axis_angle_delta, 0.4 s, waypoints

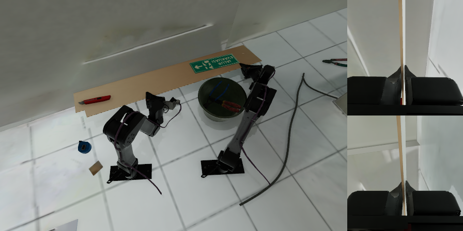R 606 -448 80, 97 19 -15, -15 3 -99, 3. L 396 130 122, 99 8 -15, -15 2 -99, 3. Camera -173 11 945, 46 -1 -89, -6 -100 -2

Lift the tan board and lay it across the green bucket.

right position: -0.1 -0.7 7.1; rotation: -0.14 -0.99 0.00 4.9; gripper: 0.0
left position: 0.2 -0.7 5.4; rotation: -0.24 -0.95 0.19 5.1; gripper: 0.0
